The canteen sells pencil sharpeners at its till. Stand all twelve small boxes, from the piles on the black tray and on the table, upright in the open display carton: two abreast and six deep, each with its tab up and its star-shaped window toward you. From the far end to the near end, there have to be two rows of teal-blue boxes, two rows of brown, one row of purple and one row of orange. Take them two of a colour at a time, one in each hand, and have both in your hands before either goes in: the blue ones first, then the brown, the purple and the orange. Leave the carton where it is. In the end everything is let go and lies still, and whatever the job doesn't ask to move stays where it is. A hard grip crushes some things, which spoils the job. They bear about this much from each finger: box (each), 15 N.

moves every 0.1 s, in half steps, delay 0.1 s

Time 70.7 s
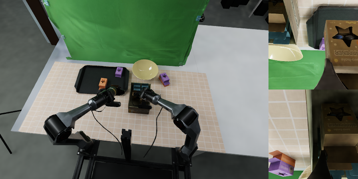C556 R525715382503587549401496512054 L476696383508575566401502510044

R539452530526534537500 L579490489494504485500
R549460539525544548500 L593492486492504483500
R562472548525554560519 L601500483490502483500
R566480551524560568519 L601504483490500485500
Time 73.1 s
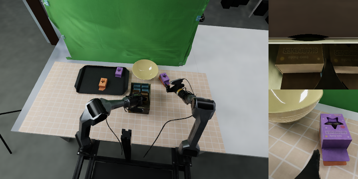C556 R576726414471541587594497533072 L510725383503583556401496511044

R498492500 L500502504500500498514
R500494500 L502498504500500498509
L502500504
hold
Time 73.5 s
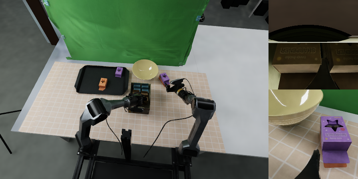C556 R576725414470540587594498533072 L510725384503583556401496511054

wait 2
L500486502502500498500
L500474502
L500450502505500493500
L500428504509500487500
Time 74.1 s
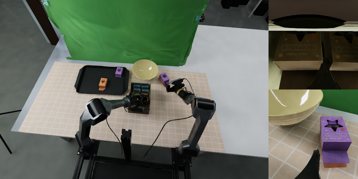C556 R576725414470540587594498533072 L511723384504582557401497512054

L489426511506488477500
L480432520503478472500
L469446532498466460500
L466454538493456451500
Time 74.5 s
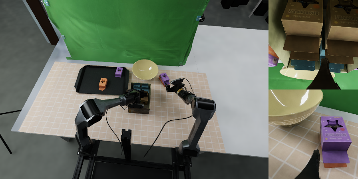C556 R576725414470540587594498533072 L509712388509579560400509503054

L461466547487448439520
L457476549485442433520
L456490555484434425509
L452500558481428420500
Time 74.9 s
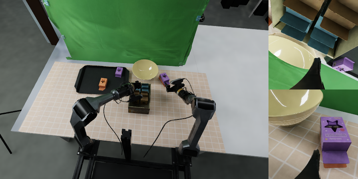C556 R576725414470539587594498533072 L501707397517578560414541471073

L450510562478422412500
L451516566478416408500
L453522570477414404500
L455532571477412402500
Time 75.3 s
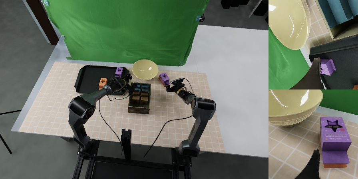C556 R576725414470539587594498533072 L492709409526574562463567435073

L455542571479410400500
L455546571479410400500
L455546569483412401500
L455546567488414405500
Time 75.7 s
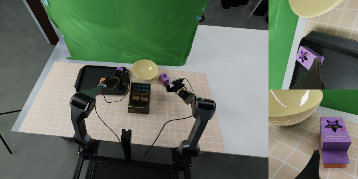C556 R576725414470539587594498533072 L484718421531567568534559427073

L457544563492418408500
L456542561497422414500
L458538555499432422500
L459536549502438429500
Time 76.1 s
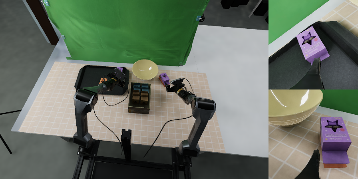C556 R576725414470539587594498533072 L478727432527555579586524454073

L464528540506446441500
L467524532507454451500
L476510521507470469500
L485500512504482481500
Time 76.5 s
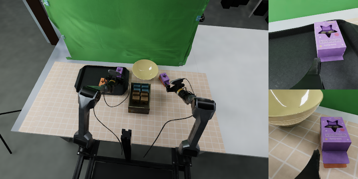C556 R576725414470539587594498533072 L474732436521549585596504474073

L490494505503492492500
L494492503503494494500
L494492503504494496500
L494492503504496496500
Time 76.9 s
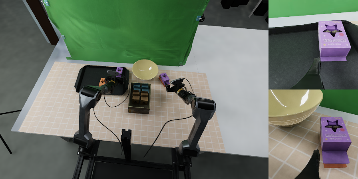C556 R576725414470539587594498533072 L474732437520548586597502476073

L494494503
L496496500
hold
hold
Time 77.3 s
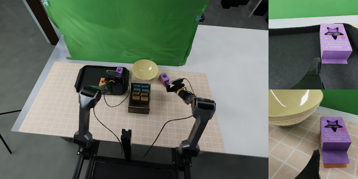C556 R576725414470539587594498533072 L473731437519547586598500478073

hold
R493508513 L502510514
R489516527 L505518530
R484526540 L509526543
R481536546 L511530549500500500500
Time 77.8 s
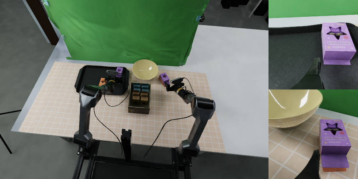C556 R575725417469538587594497534072 L473734441519546587598500479073

R484538540 L513528543
R488534534 L512526535
R493526525498502500495 L509520525498500502495
R494522517498502500495 L506514517498500502495
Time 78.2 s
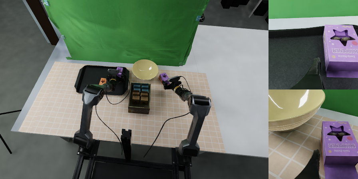C556 R572729423469538587594498534071 L475738447519545587598500479071

R497516510498502500495 L505510510498502502495
R498514504498500500495 L505506506498502500495
R500512502498500498495 L504504504498502500495
R498512502498500498495 L502502504498502500495
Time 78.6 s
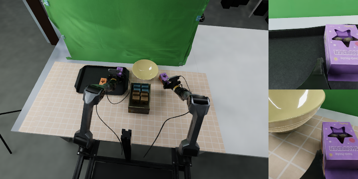C556 R572730424469538587594498534063 L475738447518545587598500480063

R496512502498500498495 L504502504498502500495
R498512500498500498495 L504502504498502500495
R500510500498500498495 L504504502498502502495
R500506500498500500495 L502504500498500502495
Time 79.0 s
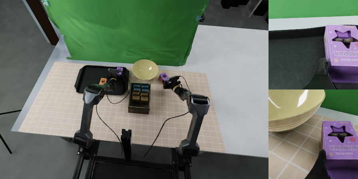C556 R572731424469539587594498534056 L475738448519546587598500479056

R500504500498500500495 L502502500498500502495
R500502500500500500495 L502500500500500500495
R500500500500500500495 L500500500500500500495
R498500500500500500495 L500500500500498498495
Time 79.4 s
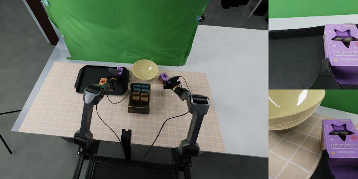C556 R572731424469539587594498534049 L475739448519546587598501478049

R500500500500500500495 L500500500500500500495
R500500500500500500495 L500500500500500500495
hold
hold
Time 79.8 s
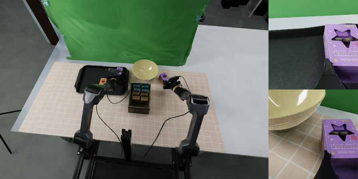C556 R572731424469539587594498534045 L475739448519546587598501478045

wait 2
R500486500500500500495 L500486500500500500495
R500472498500500500507 L498472500500500500495
R500452498 L498452498500500500495
R498434498 L500434500502500498507
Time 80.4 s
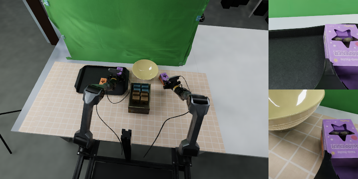C556 R572728424470540587594498533045 L475736448519547586598500478044

R498446500 L500444500
R498464500 L500466500
R498482500 L500484500
R500486500 L498488500
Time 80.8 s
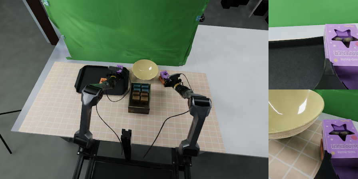C556 R572724424470540587594498534045 L475732448519547586598500478044

R500486500 L498488500
R498486500 L498488500
R498488500 L498490500
R500492500 L498494500
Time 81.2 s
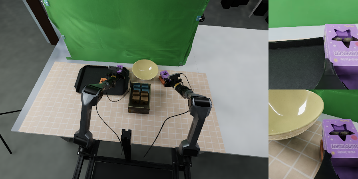C556 R572723424470540587594498534045 L475730448519546587598500478044

R500496500
hold
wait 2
R503488492503502488500 L502496486498510514500
R506478483503504474500 L503490472495520527500
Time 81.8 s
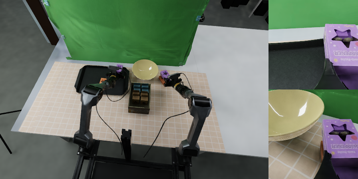C556 R572722424470539587594497534045 L475730448519546586597501478044

R503468472501500456500 L505484453495532543500
R498466462500498446500 L506482443494542553500
R487466451499492434500 L507480431493552565500
R478466446498486426500 L506478423494558571500
